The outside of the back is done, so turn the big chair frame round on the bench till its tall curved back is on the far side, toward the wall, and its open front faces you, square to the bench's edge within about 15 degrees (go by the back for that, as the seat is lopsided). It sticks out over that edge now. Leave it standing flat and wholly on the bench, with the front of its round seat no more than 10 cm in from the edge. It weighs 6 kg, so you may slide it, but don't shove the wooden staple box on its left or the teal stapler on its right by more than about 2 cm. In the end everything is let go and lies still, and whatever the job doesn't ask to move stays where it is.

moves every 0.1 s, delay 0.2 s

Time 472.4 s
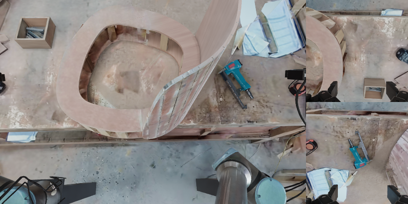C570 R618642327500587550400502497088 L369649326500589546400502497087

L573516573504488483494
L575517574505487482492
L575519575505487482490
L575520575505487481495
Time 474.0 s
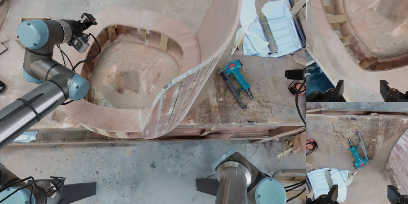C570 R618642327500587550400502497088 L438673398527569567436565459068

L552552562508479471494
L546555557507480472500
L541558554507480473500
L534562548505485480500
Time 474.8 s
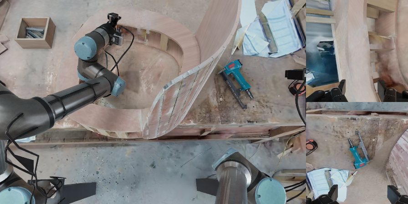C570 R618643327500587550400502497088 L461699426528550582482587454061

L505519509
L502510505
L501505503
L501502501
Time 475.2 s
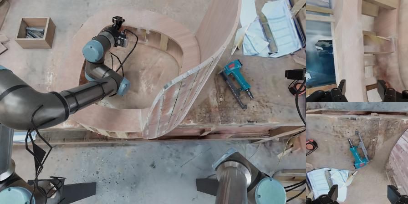C570 R618643327500587550400502497088 L464708430528549583484587454061

L501501501
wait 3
L502503506500500500493
L504505512500499500493
L506509520500499501484
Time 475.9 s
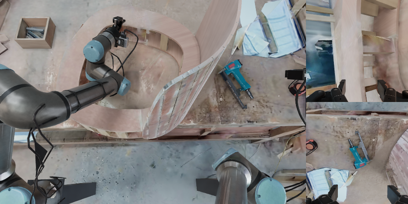C570 R618643327500587550400502497088 L464709431528548583485587454061

L507512525500499501484
L508514529500500501484
L508515530500500500485
L507514525500500500492
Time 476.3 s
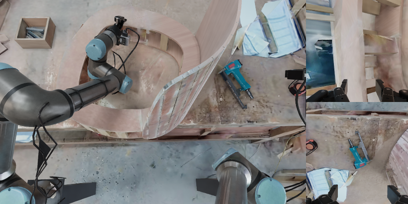C570 R618643327500587550400502497088 L465710434528548583485588454054

L506512521500500500494
L504508514500500500492
L502505508500500500494
L501503504500500500491
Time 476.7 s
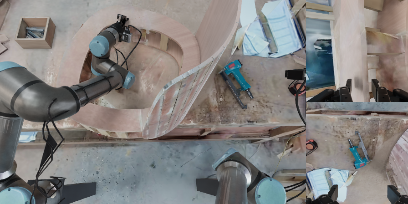C570 R618643327500587550400502497088 L468714441528548583485588454040

L500501502500500501491
L500501501500500501493
L500500500500500501494
L500500500500500500493
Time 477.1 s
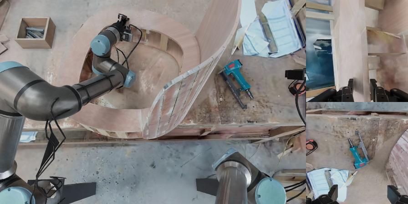C570 R618643327500587550400502497088 L468714443528548583485588454033

L500499500500500500494
L500499500500500500491
L500499500500500500491
L500499500500500500485
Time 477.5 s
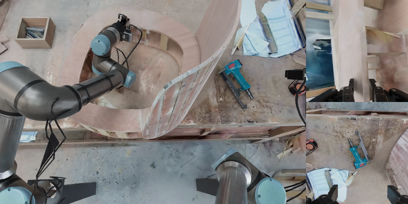C570 R618643327500587550400502497088 L468715443528548583484588454030

L500499500500500500485
L500499500500500500470
L500499500500500500470
L500498500500500500469
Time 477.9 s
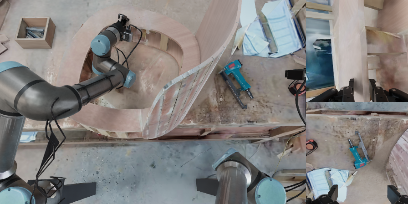C570 R618643327500587550400502497088 L468715443528548583484588454030

L500497500
L500496499
L500495499
L500493499
L500492499
L500491499
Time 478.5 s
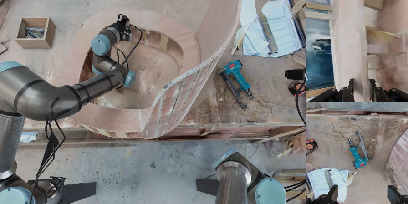C570 R618643327500587550400502497088 L468715443528549583484587454031

L500490499
L501489499502500500490
L501488499
L501488499
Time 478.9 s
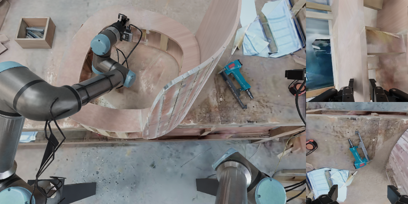C570 R618643327500587550400502497088 L468715443527549583484587453031

L502488499
L502488499
L502488499
L502489500
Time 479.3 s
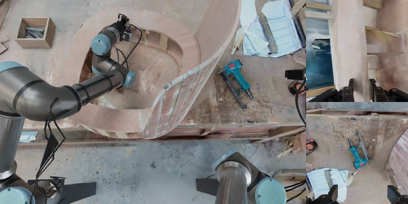C570 R618643327500587550400502497088 L468715443527549583483587454031

L502489500
L503489500
L503489500
L503489500
L503489500
L503489500
L503489500
L503489500
L502488499
L501488499
L498487497502499499490
L496487496
L492487494502498499490
L489487493502497499490
L486486491502497499490
L484487490502496499490
L483486489502496499490
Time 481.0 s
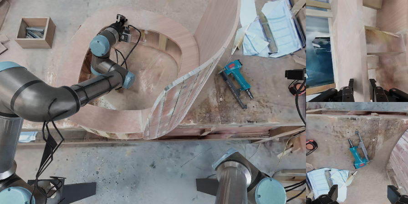C570 R618643327500587550400502497087 L465714441525549583484587454031

L482487488502496499490
L481487488502495499490
L481487487502495499490
L481487487502495499490
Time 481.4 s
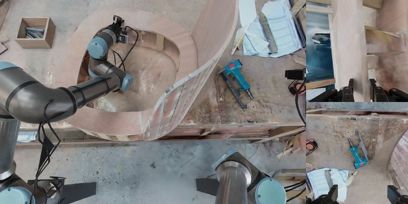C570 R618643327500587550400502497087 L461713439522549584485587453031

L481487487502495499490
L481487487503496499490
L481488487503496499490
L481488487502496499490
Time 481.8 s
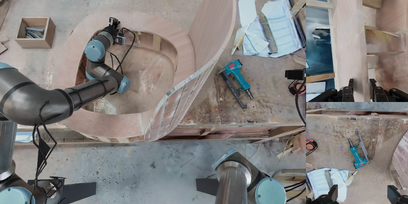C570 R618643327500587550400502497087 L456713436518549585487587453031

L481489487502495498490
L481490487502495498490
L481490486502495498490
L482490486502495499490
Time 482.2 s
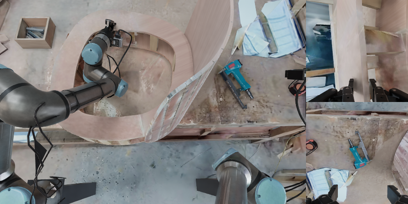C570 R618643327500587550400502497087 L451712433515548586488587453031

L482490486502495499490
L482490486502496499490
L482490485502496499490
L482490485501496499490
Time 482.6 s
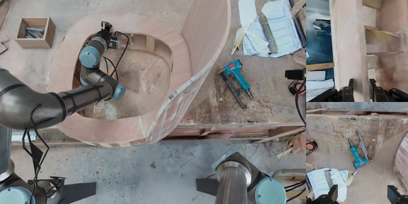C570 R618643327500587550400502497088 L446712430512548587490588453031

L482491485501495499490
R496500497499499499500 L483491485501495499490
R492499494498497498500 L483491485502495499490
R478499485494492494500 L483491485502495498490
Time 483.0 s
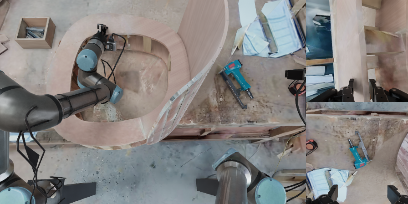C570 R618643327500587550400502497087 L441712426508548587492588452031

R466498477492488491500 L483491484502495498490
R450497467489482488500 L483491484502496498490
R439497460487477486500 L483491484502496499490
R431497454486473486494 L484491484502496499490
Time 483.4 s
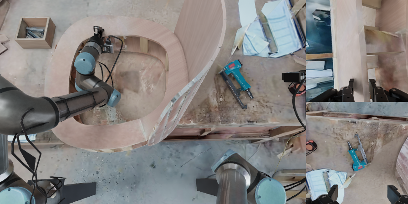C570 R614643324501589547401506491088 L436712422504548588494588452031

R426498451486471486494 L484491484501496499490
R425498448486469486492 L484492483501495499490
R425499447487468487490 L484492483501495499490
R428499447488467487495 L484492483502495499490
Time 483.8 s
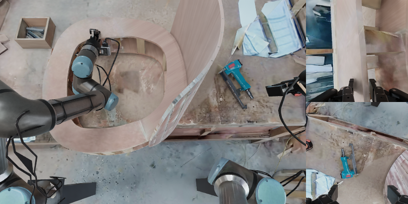C570 R597642314502593536406514470085 L432712419501548588496588452031

R430499447488467488500 L484492483502495499490
R433499447489466488500 L484492483502495499490
R435500447490466488500 L485492482502495499490
R438500448491466488500 L485492482501496499490
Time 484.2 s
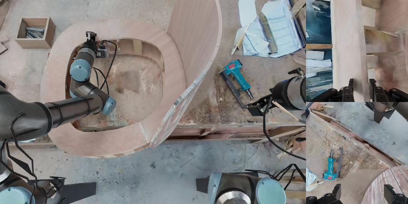C570 R581642304503596528417519447078 L428712415498548588498588452031

R440500448491466488500 L485492482501496499490
R442499449492466487495 L485492482501496499490
R444499450493466487495 L485493482502496499490
R446499451494466486493 L486493482502495499490
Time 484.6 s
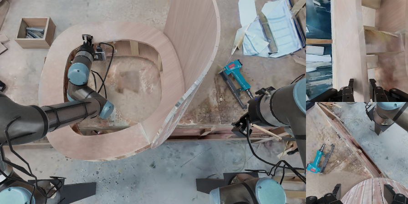C570 R564642290506598520441520422077 L424711410494548588500588452031

R448499452494466486490 L487493483502495499490
R449499453495466485495 L489493485502496499490
R450500454496467484500 L491493487501497498490
R450500456497467483495 L493493490
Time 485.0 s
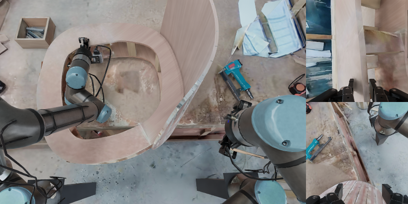C570 R550642278512598517468520408072 L420711406490548587501588452031

R451501457498467483500 L495494492
R451502460500467482500 L497498496
R451503462501468481500 L498502498500499498490
R451504467502468480500 L498504500
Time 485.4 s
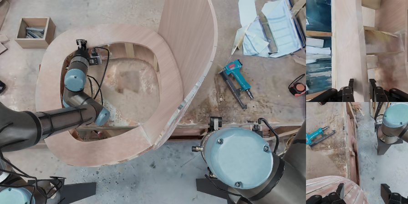C570 R538642268520596518497519402067 L418711404489548587503588452031

R450505471503469479500 L498506501
R450507478504470478495 L499507501500500498490
R450509484505471477495 L499506501
R451511494506473476495 L500504501
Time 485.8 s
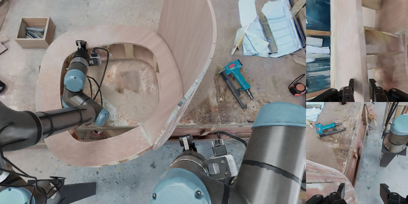C570 R526643260530592526526518405066 L417713403488548587504587452030

R451513504507474475490 L500503501
R454515520508476473500 L501501501501500498514
R457516533509478471500
R465516547509482471500 L501500500500500499514
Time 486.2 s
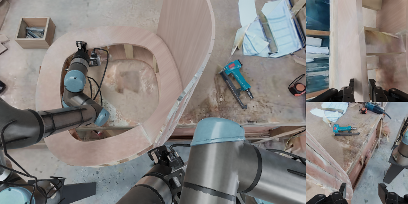C570 R515646258540583538550515415061 L417714404489549587505587452029

R473515557508486472504 L501500500500500499514
R482512553506491477505 L500500500500500499523
R489509547505494482505 L500500500500500500510
R494506533503497488505 L500500500500500500511
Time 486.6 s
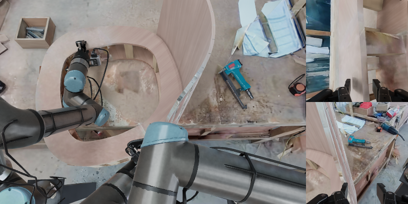C570 R506649268551569551566506425056 L417714404489548587505588452043

R497504521502498492500 L500499500500500500511
R499502512501499496500
R500501506
R500500503
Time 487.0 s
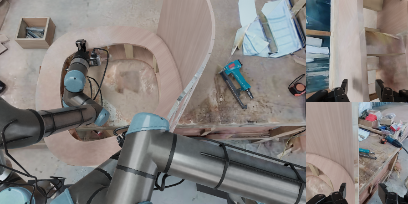C570 R504651277557561555569501427061 L417714404489548587506587452054

hold
hold
hold
hold
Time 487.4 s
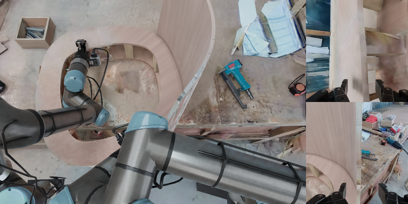C570 R504651278558560555569500428061 L417714404489548587506587452054

hold
R502503503500500500489 L500498495
R505507507500500500489 L501495490
R509511512500500500475 L502490481500500500505
R512514516500500500475 L503486472500500500505
R514515517500501500475 L504484469500500500507
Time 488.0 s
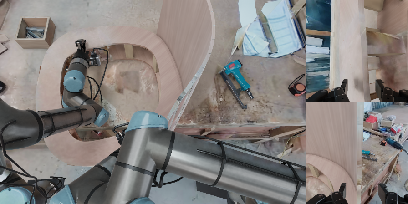C570 R504652279558560555569500428057 L417713403489548587506588452054

R515516518500501500477 L504484468500500500507
R513514515500501500487 L503487473
R511511512500500501491 L503490478
R508507507500500501492 L502494485
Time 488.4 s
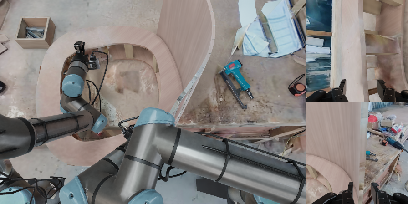C570 R507656283558560555569499427033 L418710396490548587506588452060

R505504504500500501494 L501496491
R503502502500500501491 L500499495
R502501501500500500491 L500500497
R501500500500500500493
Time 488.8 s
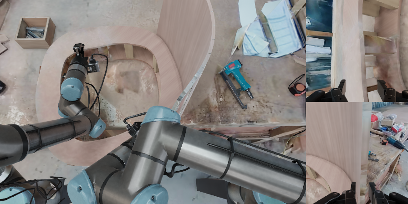C570 R509658285558560555569499427027 L418708393490548587506588452061

R501499500500500500495
R500499500500500500495
R500499500500500500495
R500499500500500500495
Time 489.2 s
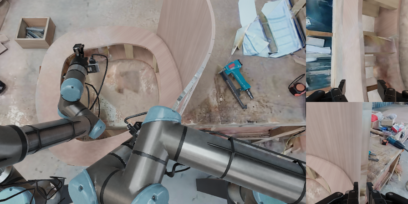C570 R510658285558560554569499427017 L418708392490548587506588452061

hold
R500499500500500500493
R500499500500500500494
R500499500500500500488
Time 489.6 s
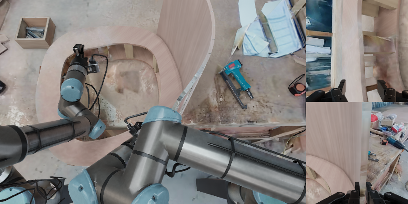C570 R510658285558560554569499427013 L418708392489548587506588452061

R500499500500500500488
R500500499500500500490
R500500499500500500490
R500500499500500500490
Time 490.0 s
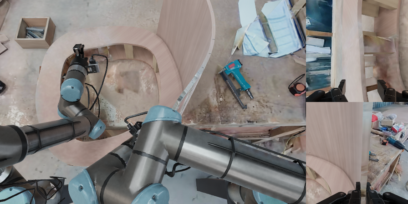C570 R510658285558560554568499427010 L418708392490548587506588452061

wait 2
R500500500
R500499500
R500498501
R500498501
R499497501
R499497501
R499496502
R499496502
R498495503
R498495503
R498495503
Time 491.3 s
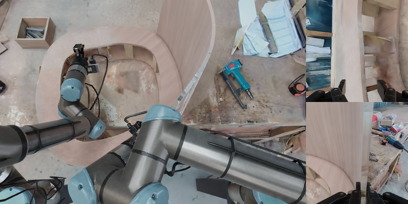C570 R510658286559560554568499427010 L418708392490548587506588452061

R498495503
R498495503
R498495503
R498495503
